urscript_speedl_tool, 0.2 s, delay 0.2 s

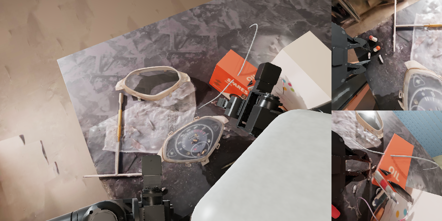R 201 735 269, -6 89 45, 93 21 -29, 26. L -29 757 -52, 0 100 -1, 100 0 5, 37. Camera 772, 0 95 32, 100 0 0

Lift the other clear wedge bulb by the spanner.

speedl(in_tool([0.001, 0.000, -0.001, 0.00, 0.00, 0.00]), a=5) # right
rq_move(181) # right
speedl(in_tool([-0.002, 0.001, -0.001, 0.00, -0.01, 0.00]), a=5) # left
rq_move(153) # left
